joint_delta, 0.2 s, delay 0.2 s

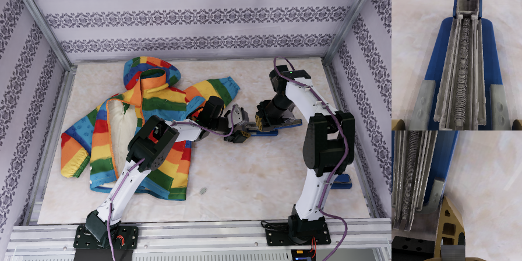R joints 5 111 90 -70 -19 79, 352 -218 89, -7 31 -95, -96 -27 -2, 10. L joints -39 146 97 19 42 21, 389 -184 11, 4 -93 -38, -100 -4 0, 59. Camera -150 8 953, 49 1 -87, -2 -100 -1

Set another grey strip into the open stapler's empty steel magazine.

R501540535550458670490 L500500502486504506486
